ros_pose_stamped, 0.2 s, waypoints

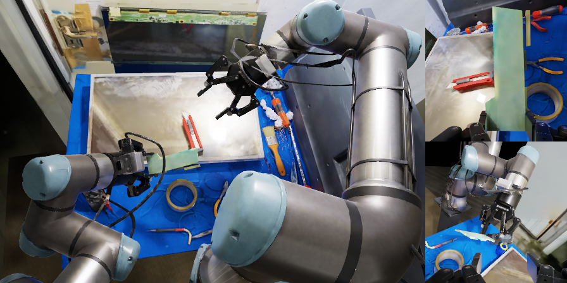R 433 -125 329, -29 80 -52, 74 53 40, 64. L 357 31 185, 25 -57 -78, -96 -5 -28, 50. Camera 77 6 975, 37 -17 -91, -19 -98 10
right_pose: {position: {x: 0.4327, y: -0.1246, z: 0.3294}, orientation: {x: -0.311, y: -0.815, z: -0.369, w: 0.320}}
right_gripper: {position: 0.0635}
left_pose: {position: {x: 0.3572, y: 0.0312, z: 0.1845}, orientation: {x: 0.653, y: -0.681, z: 0.312, w: 0.112}}
left_gripper: {position: 0.0497}

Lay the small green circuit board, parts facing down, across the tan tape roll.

right_pose: {position: {x: 0.4320, y: -0.1256, z: 0.3297}, orientation: {x: -0.313, y: -0.816, z: -0.368, w: 0.318}}
right_gripper: {position: 0.0639}
left_pose: {position: {x: 0.3297, y: 0.0289, z: 0.1346}, orientation: {x: 0.676, y: -0.725, z: 0.127, w: 0.043}}
left_gripper: {position: 0.0253}
